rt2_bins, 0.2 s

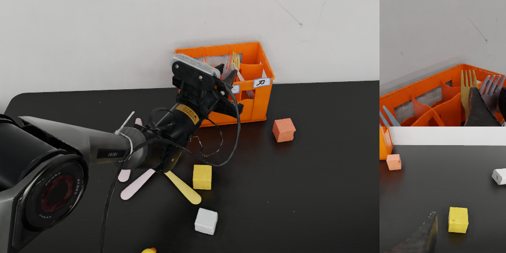R 170 -317 126, 92 -11 -38, -10 -99 5, 100. L 507 -23 150, 81 -58 -1, -58 -81 -9, 23. Camera 18 38 558, 66 2 -75, -1 -100 -4

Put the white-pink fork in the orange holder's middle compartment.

0 128 128 128 128 128 128 0 128 128 127 129 129 128 206
